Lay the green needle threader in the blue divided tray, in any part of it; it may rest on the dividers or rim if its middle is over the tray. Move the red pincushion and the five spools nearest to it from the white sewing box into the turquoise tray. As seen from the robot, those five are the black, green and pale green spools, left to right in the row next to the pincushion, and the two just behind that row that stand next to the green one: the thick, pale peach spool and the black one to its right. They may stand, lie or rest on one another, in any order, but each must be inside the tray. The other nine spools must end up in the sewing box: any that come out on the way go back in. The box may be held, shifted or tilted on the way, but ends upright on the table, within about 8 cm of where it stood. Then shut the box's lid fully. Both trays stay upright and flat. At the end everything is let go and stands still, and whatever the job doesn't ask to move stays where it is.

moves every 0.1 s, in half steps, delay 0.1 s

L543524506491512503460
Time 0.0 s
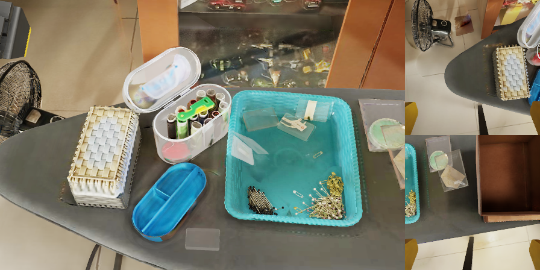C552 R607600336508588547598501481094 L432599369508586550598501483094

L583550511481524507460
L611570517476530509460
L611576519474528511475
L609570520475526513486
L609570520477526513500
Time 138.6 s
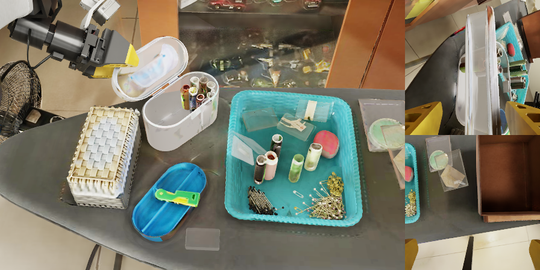C552 R606600336508588547598501481094 L470650410586551501546423456050

L511504483494502500490
L511504483494502500490
L511504483494502502490
L512504485494502502490
L511504483494502500490
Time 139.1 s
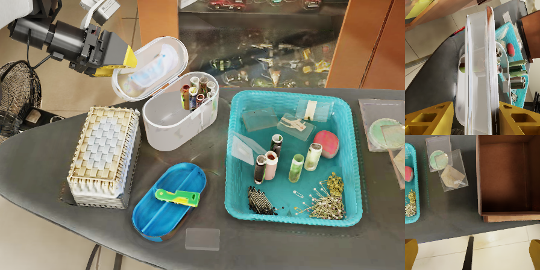C552 R606600336508588547598501481094 L470649410586550501546423456031

L511504483494502500490
L512504485494502502490
L512506485494502502490
L512504485494502502495
L511504483494502502495
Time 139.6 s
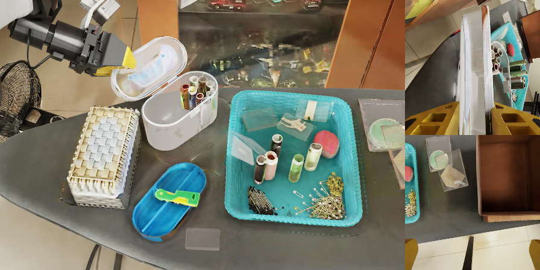C552 R606600336508588547598501481094 L470649410586550501546423456021

L511504483494502502495
L511504483494502502505
L511504483
L511504483
L510506486
L507504489
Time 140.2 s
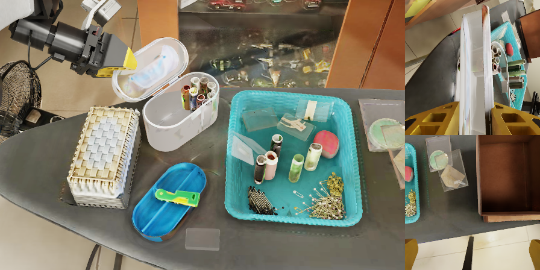C552 R606600336508588547598501481094 L471650409587550500545422456021

L502502493
L500502494
L501502496
L501502496
L501502496
L499502496
L499502496
L499502496
L499502496
L499502496
L499502496
L499502496
L499502496
L499502496
L499502496
L499502496
hold
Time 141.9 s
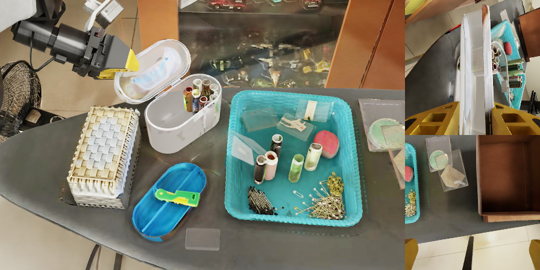C552 R606600336508588547598501481094 L472650408587549499544421457022

hold
hold
L498504501
L498504501
L499500498508500510500
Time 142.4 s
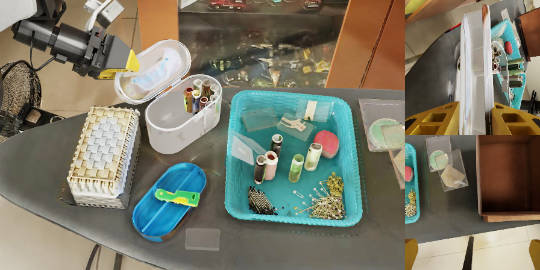C552 R606600336508588547598501481094 L472650408586550499545422457022

L502498495518500519500
L504494494525500527500
L504494494526500531500
L504498494526500531500
L502500495526500531500
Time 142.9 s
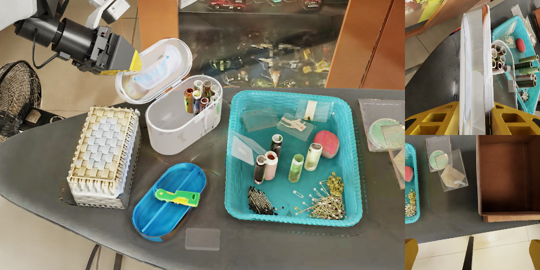C552 R606600336508588547598501481094 L473647407579561507554435447021

L502502495527500533500
L503504497527500533500
L503506497527500533500
L502508495527500533500
L501510496525500534500
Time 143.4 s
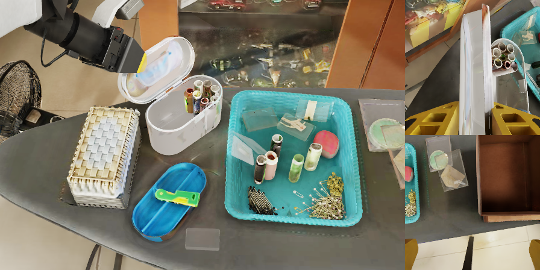C552 R606600336508588547598501481094 L475644405566572521565459436021

L501512496525500534500
L501514496525498534500
L501514496526500535500
L501516496526500535500
L499518496526500535500
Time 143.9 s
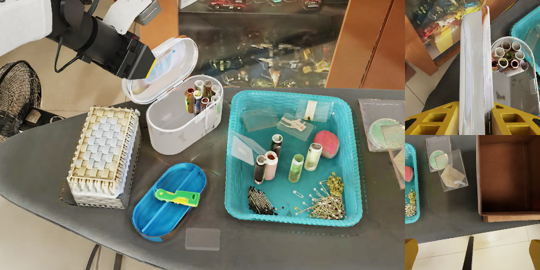C552 R606600336508588547598501481094 L478641403552578536570485431021

L498520494526500537500
L498522494526500537500
L498524494524498538500
L498526494524498538500
L496528495525498540500
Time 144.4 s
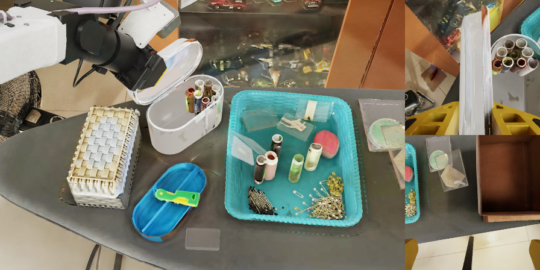C552 R606600336508588547598501481094 L481640400537577552571513431021

L495530493523498541500
L495530493523498541500
L494532494523498541500
L493534492523496541500
L493534492521496539500
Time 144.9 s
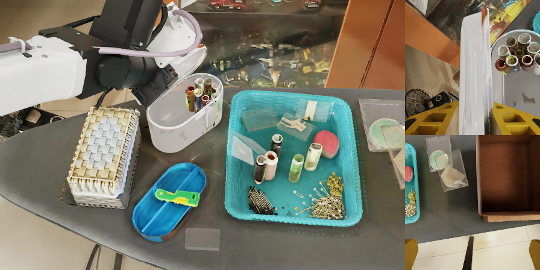C552 R606600336508588547598501481094 L484640398522570568566542437021

L493534492521496539500
L493536492521496539500
L492536490521496541500
L492536490519496542500
L488534496510498533500
